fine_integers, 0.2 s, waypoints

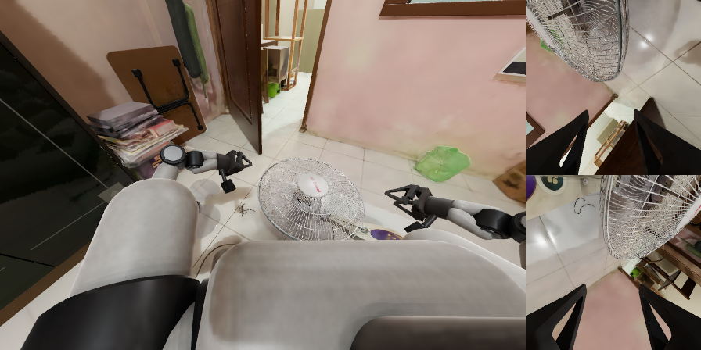R 357 -399 295, 71 35 -61, 20 73 65, 67. L 498 135 320, 43 -68 -60, 22 72 -66, 57. Base. Camera 61 61 729, 69 0 -73, 0 -100 0
35710,-39863,29500,5879,22734,7544,6699,49772,13467,32009,481,24332,-10171,5721,0,0,0

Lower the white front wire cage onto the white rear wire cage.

35700,-39810,29498,5873,22733,7541,6814,49675,13309,31904,508,24362,-10207,5834,0,1,-4
